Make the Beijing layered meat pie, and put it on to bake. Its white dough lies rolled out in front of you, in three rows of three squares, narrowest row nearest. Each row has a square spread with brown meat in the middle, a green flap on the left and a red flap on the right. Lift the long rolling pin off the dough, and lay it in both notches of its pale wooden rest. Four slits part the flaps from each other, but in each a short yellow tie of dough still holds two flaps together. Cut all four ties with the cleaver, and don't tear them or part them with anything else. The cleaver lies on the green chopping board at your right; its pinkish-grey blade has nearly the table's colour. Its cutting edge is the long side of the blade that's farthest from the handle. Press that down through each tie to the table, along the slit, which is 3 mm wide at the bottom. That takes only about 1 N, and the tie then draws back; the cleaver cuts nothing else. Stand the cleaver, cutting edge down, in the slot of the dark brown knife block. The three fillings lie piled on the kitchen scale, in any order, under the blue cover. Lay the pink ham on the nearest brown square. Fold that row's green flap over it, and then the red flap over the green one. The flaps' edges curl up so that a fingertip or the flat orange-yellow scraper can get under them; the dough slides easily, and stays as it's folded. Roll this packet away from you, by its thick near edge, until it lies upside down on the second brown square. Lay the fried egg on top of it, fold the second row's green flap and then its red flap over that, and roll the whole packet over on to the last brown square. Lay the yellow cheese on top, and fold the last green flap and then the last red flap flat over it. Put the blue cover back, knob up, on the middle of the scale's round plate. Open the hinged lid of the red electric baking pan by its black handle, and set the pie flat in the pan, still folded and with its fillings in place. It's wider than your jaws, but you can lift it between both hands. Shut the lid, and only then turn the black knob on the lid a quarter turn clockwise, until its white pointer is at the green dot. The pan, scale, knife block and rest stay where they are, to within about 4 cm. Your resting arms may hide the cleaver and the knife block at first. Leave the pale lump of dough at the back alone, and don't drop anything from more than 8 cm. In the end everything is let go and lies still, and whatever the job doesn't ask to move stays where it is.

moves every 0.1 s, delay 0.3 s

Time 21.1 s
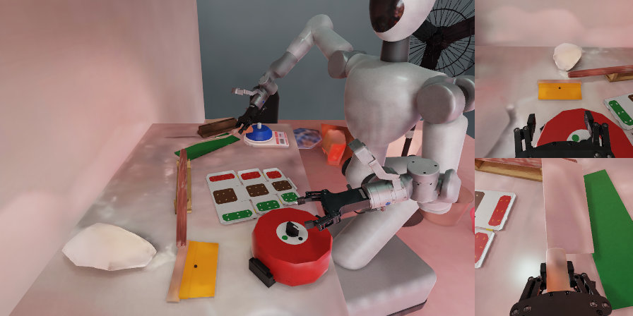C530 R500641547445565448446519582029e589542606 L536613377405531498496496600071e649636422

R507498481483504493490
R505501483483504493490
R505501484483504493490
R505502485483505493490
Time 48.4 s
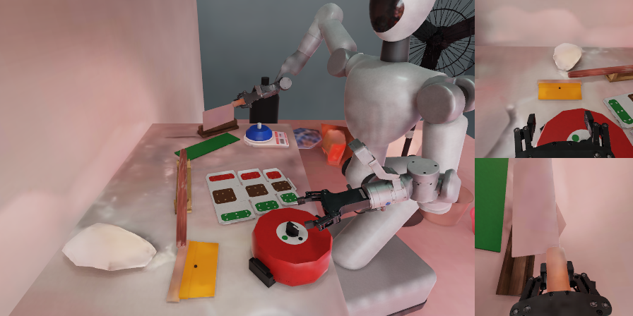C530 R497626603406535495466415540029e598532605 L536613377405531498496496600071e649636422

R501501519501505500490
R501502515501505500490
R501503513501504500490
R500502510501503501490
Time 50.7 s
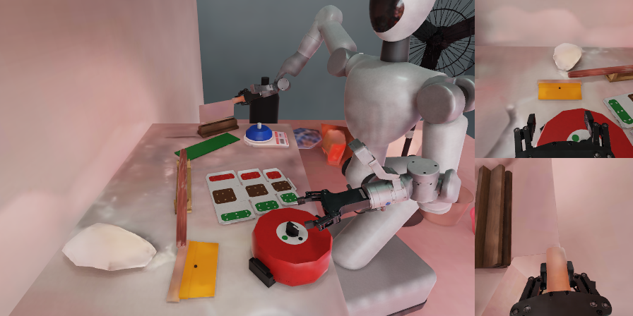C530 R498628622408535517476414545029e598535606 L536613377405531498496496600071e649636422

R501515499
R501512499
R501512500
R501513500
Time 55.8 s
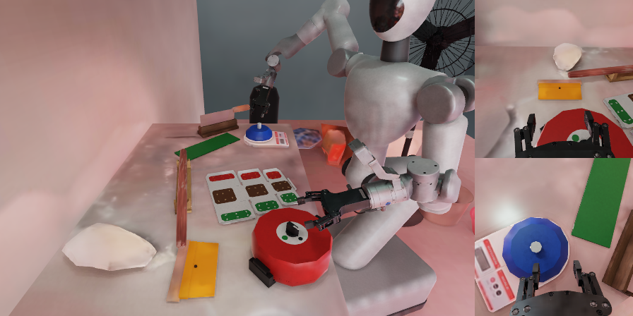C530 R524633583468582453410490543049e602524601 L536613377405531498496496600071e649636422

R504496494502497496500e509509506
R501495493501498497500
R502496493501498497500
R503498495501498496500
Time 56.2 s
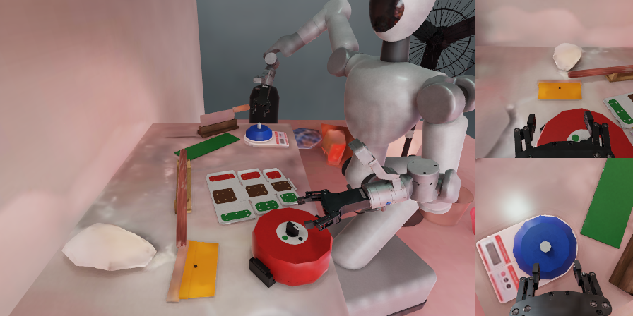C530 R526632581476586455408495539049e603525602 L536613377405531498496496600071e649636422

R504498495501498496500e505511506
R502499497e508513508
R498497496
hold
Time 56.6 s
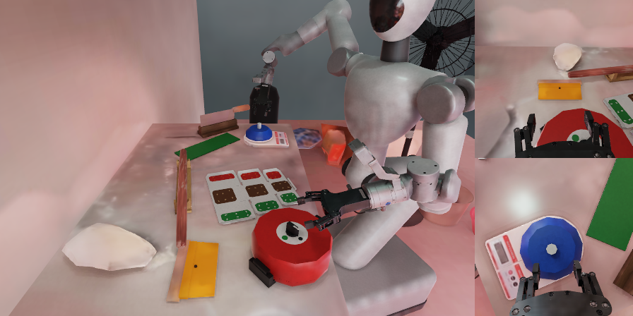C530 R527631579482588456407500537049e604526602 L536613377405531498496496600071e649636422

hold
hold
R499512494
R497521490
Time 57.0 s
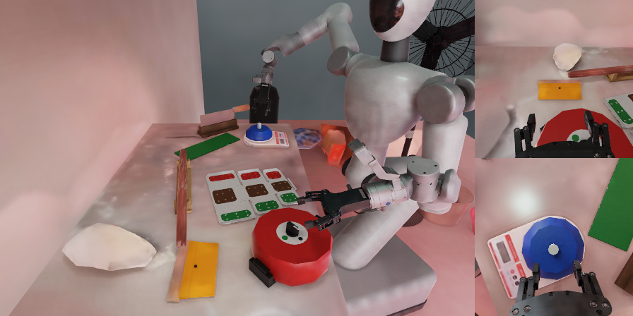C530 R527631579483588455407500536049e606529604 L536613377405531498496496600071e649636422

R499522489
R499517492e496515507
R500512494e499514506
R497508493
R497508495
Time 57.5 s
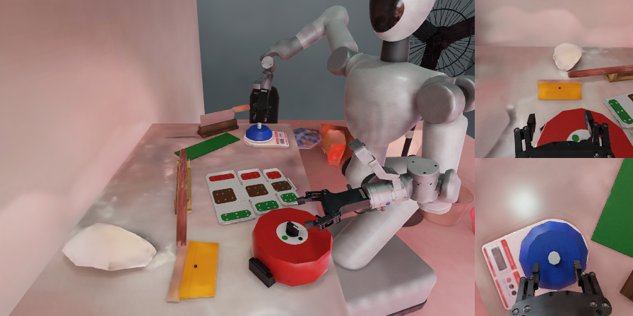C530 R527638576483588456407500536049e603533606 L536613377405531498496496600071e649636422

R498508496
R499507498
R499506498
R499506498
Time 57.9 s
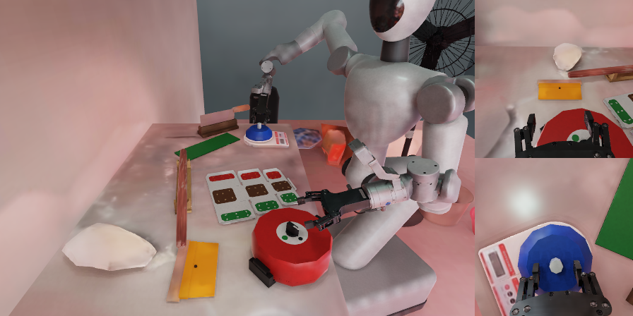C530 R526642573483588455407500536049e602537607 L536613377405531498496496600071e649636422

R499506498e500509503
R500505499e501508503
R498501498500500500460
R499500500500500500460
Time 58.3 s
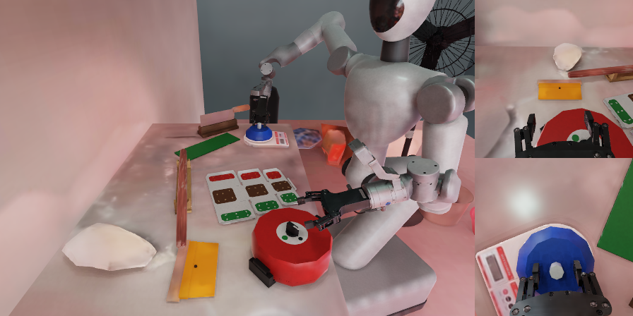C530 R526644572483588456407500536049e601538608 L536613377405531498496496600071e649636422

R499499499500500500471
R499499500500500500490
R499499500500500501490
R499499500500500501490
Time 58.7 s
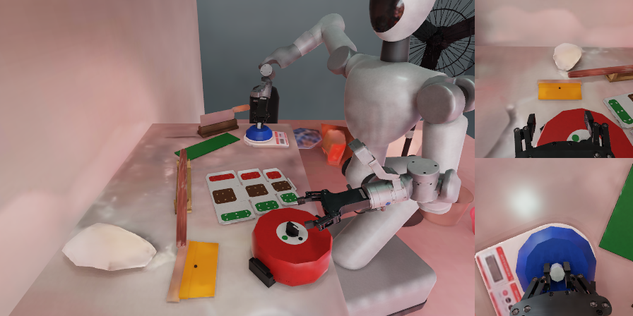C530 R526645572483588456407500536019e602540608 L536613377405531498496496600071e649636422

hold
hold
hold
hold
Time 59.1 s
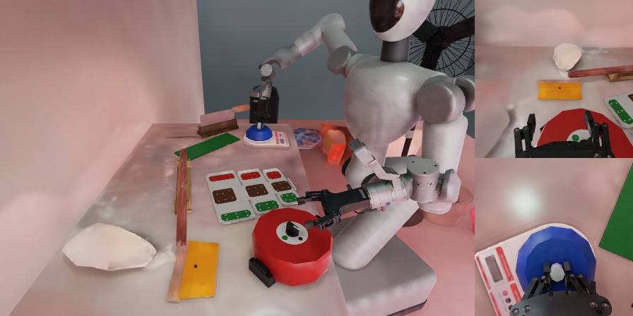C530 R526645572483588456407500536019e602540608 L536613377405531498496496600071e649636422

R498484499
R497468499
R482475496500502501490
R469489491500505501490
R470496489499504500490
R469498489500504500490
R466501489500505500490
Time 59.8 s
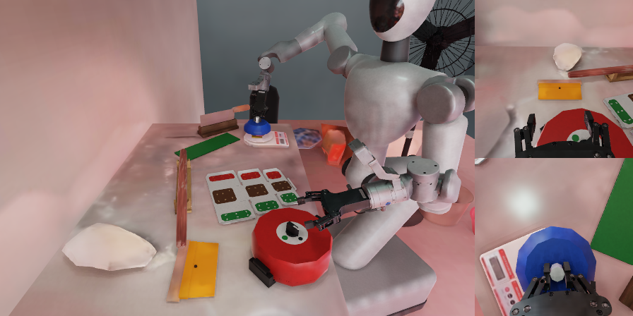C530 R521637571482588457408500538020e603539608 L536613377405531498496496600071e649636422

R464500487499505501490
R478500492499503500490
R478500491499503500490
R470501491500505500490
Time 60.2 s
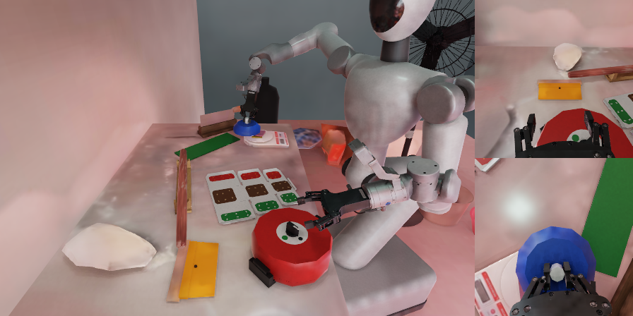C530 R508636567479588458411500545020e595548610 L536613377405531498496496600071e649636422

R465500487499505500490
R477499490499503501490
R477498490499504501490
R470499491500505500490
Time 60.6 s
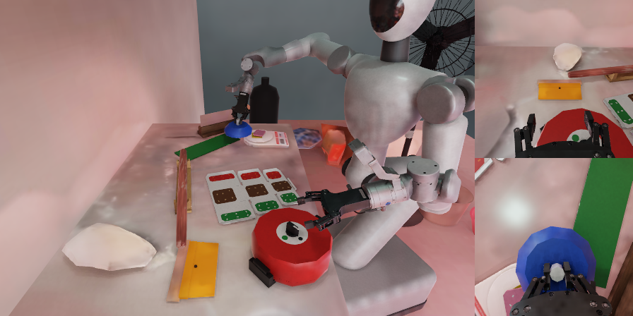C530 R498637564477588459413500550020e588557609 L536613377405531498496496600071e649636422

R464499485499505500490
R476498489498503501490
R476497489498503501490
R469499491500505500490
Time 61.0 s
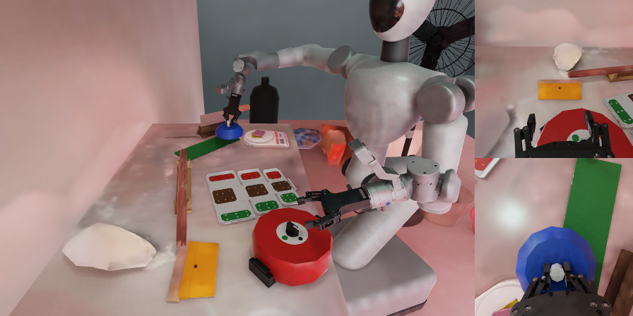C530 R487637560474589462417500555020e580568606 L536613377405531498496496600071e649636422

R464499484499506500490
R478498489499504500490
R478498490499503500490
R470500491500505500490
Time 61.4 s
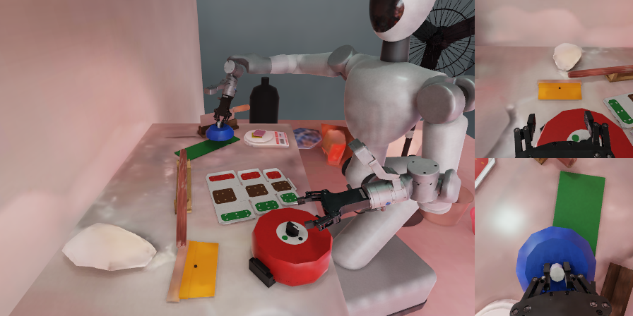C530 R475637557472588463420500560020e572576601 L536613377405531498496496600071e649636422

R465499485499505500490
R478498490499503500490
R478502491499503500490
R473508492500505500490
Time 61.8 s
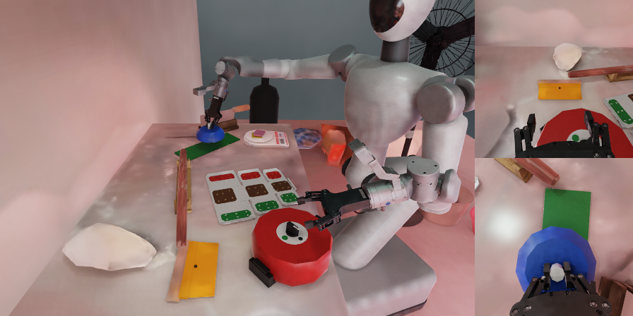C530 R464637553469588465424500565020e563580593 L536613377405531498496496600071e649636422

R478507489499503500490
R490511494
R497517499
R500519499
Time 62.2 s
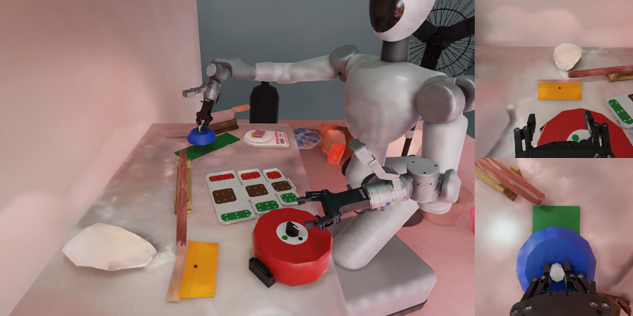C530 R455639549468588466428500569020e555582585 L536613377405531498496496600071e649636422

R501516499
R501510499
R500508499
R500508499
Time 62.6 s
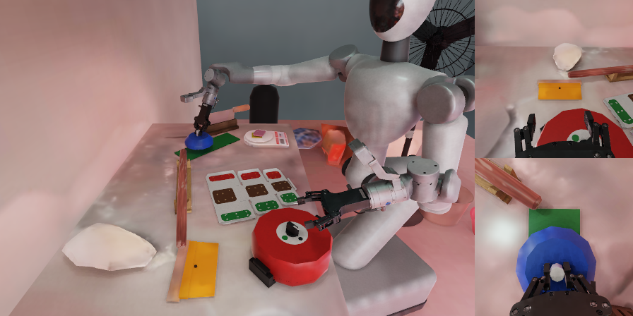C530 R453644549467588466428500569020e553584582 L536613377405531498496496600071e649636422

R501508499
R501508499
R500508499
R500508499
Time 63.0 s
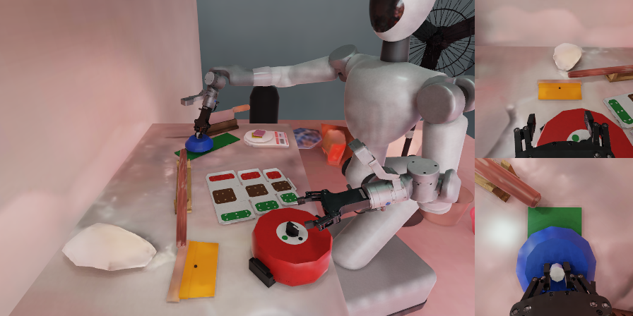C530 R453647549467588466428500569020e553585581 L536613377405531498496496600071e649636422

R500507499
R501504499500500500526
R501502499500500500526
R501501499500500500520
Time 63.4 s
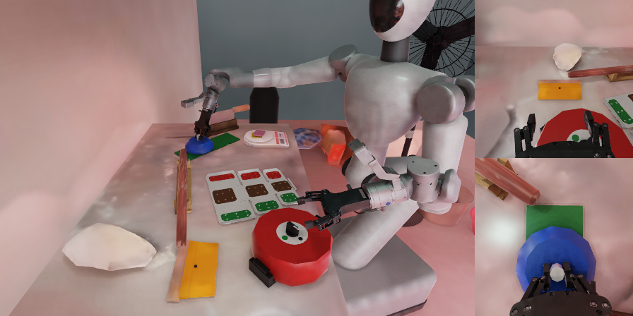C530 R453650549467588466428500569020e553586581 L536613377405531498496496600071e649636422

hold
hold
R501502501
R501502501
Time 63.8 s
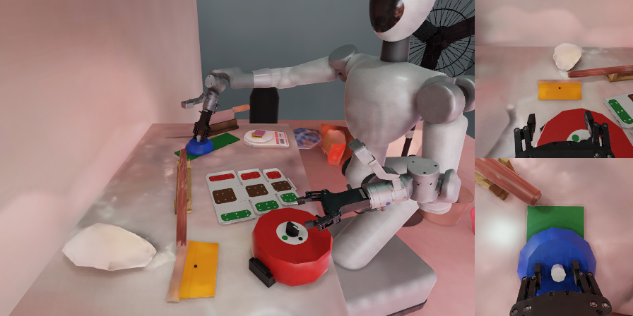C530 R453650548467588466428500569044e553586581 L536613377405531498496496600071e649636422

hold
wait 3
R511481504500500500526
R522463507500499500526
R528471511501496500516
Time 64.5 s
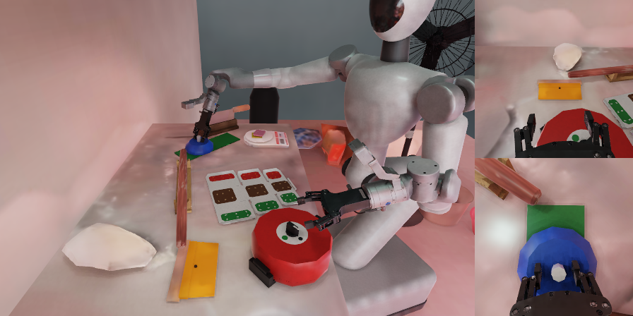C530 R453651548467588466428500569044e554586582 L536613377405531498496496600071e649636422

R532488511502495499500
R536496512502495498500
R522498507501496499500
R522499508501496499500
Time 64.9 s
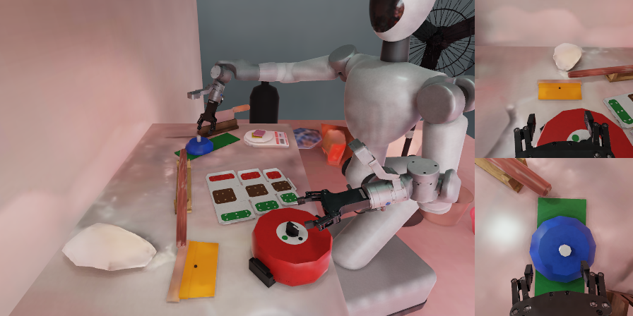C530 R462641551469588465426500567069e560582590 L536613377405531498496496600071e649636422

R530498508501495499500
R535497513502495499500
R523499508502496499500
R523499508502496499500
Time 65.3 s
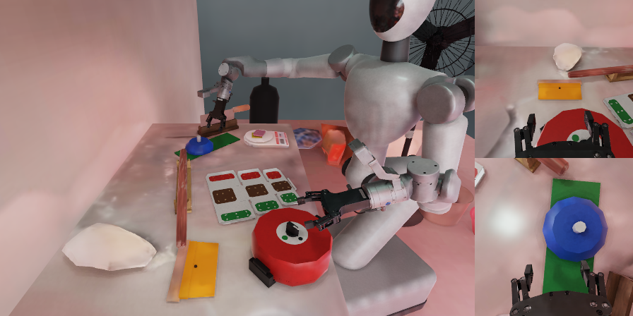C530 R473639555472589464422501563069e568578598 L536613377405531498496496600071e649636422

R530498508501495499500
R535498513502494499500
R524499509502496499500
R524500509502496499500
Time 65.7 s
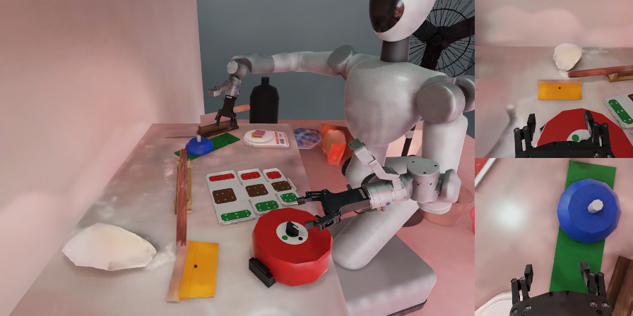C530 R484638558476590464418501558069e576572604 L536613377405531498496496600071e649636422

R530498509502495499500
R535498513503495499500
R524500508501496499500
R524501509501497498500
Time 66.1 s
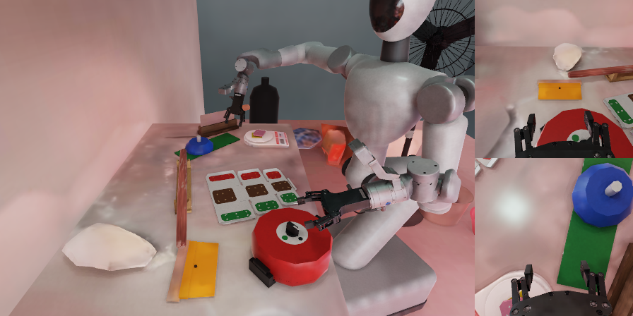C530 R495637562479591464415501552069e584563608 L536613377405531498496496600071e649636422

R531500509501496499500
R534500512502496499500e520462497
R524501509e513472496
R520504508
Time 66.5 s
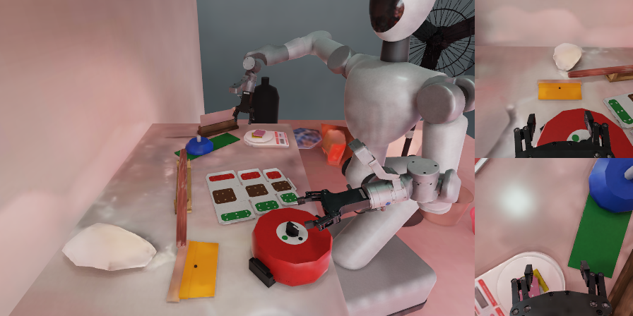C530 R506636565482592465412501547069e592553610 L536613377405531498496496600071e649636422

R519504505
R518503506
R514501505
R511501503
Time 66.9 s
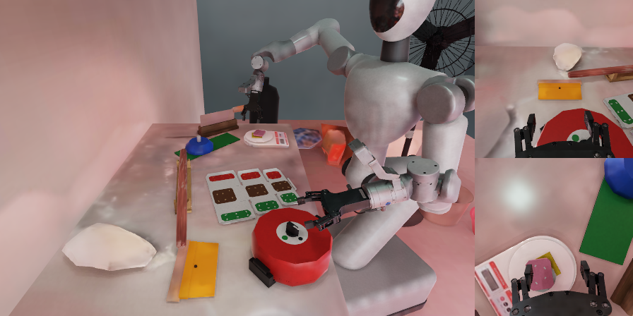C530 R516636569484592465411501545069e598542609 L536613377405531498496496600071e649636422

R509501502
R507501501e508503502
R506500501e508505502
R505500500
